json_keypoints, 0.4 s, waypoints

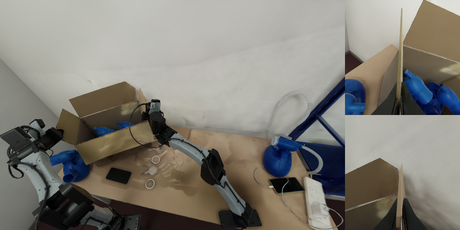R 508 152 375, 93 36 12, 38 -87 -33, 6. L 354 586 359, 88 14 -45, 35 -83 43, 3. Camera -69 9 880, 69 0 -72, -4 -100 -3
{"right": {"points": [396.3, 109.4, 360.6, 502.6, 163.7, 379.0, 512.4, 141.1, 370.5]}, "left": {"points": [248.4, 569.4, 412.8, 358.4, 576.7, 364.2, 350.2, 596.1, 354.2]}}

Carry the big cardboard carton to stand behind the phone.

{"right": {"points": [399.4, 115.1, 336.5, 506.4, 169.1, 347.3, 514.0, 151.6, 341.2]}, "left": {"points": [258.7, 583.0, 397.2, 369.2, 588.7, 349.7, 363.0, 605.9, 341.5]}}
